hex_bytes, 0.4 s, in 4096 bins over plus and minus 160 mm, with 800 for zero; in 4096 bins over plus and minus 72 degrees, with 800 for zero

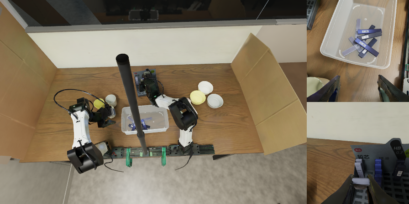R -81 827 631, -42 32 85, 91 18 38, 18. L -249 824 333, 64 74 22, 32 1 -95, 51. Camera 1007, 0 88 48, 100 0 0

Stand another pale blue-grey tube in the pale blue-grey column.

74E7D8A5A7A47FC827F467FB8028018008008006FE
